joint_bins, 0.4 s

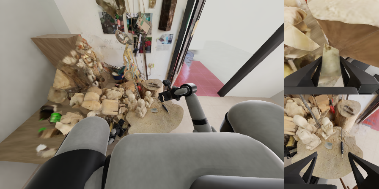R joints 5 19 -7 -140 38 90 19, 487 -120 248, 55 20 -81, 34 -94 0, 89. L joints 27 45 -10 -96 9 6 -20, 367 233 -65, 55 -39 -74, -57 -82 0, 48. Torso joints 630. Base. Camera 63 60 709, 70 -1 -72, -1 -100 0

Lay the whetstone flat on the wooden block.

128 128 128 128 128 128 128 253 130 132 129 124 130 130 129 15 128 128 128 128
